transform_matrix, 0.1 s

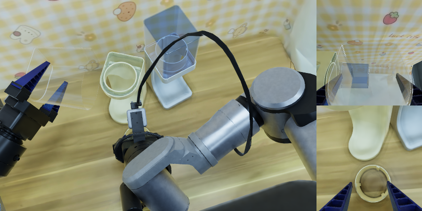R 370 16 105, 64 1 -77, -12 -99 -11, 57. L 501 150 292, 69 -72 5, 3 9 100, 94. Camera 155 24 867, 34 -11 -93, -31 -95 0
right matrix: 0.758 -0.115 0.642 0.370 -0.156 -0.988 0.007 0.016 0.633 -0.106 -0.767 0.105; gripper: 0.057
left matrix: 0.720 0.025 0.694 0.501 0.689 0.094 -0.718 0.150 -0.083 0.995 0.051 0.292; gripper: 0.094

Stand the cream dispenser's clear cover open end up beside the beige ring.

right matrix: 0.745 -0.139 0.652 0.375 -0.243 -0.967 0.071 0.020 0.621 -0.212 -0.755 0.137; gripper: 0.036
left matrix: 0.727 0.064 0.684 0.494 0.665 0.180 -0.725 0.147 -0.170 0.981 0.088 0.284; gripper: 0.078
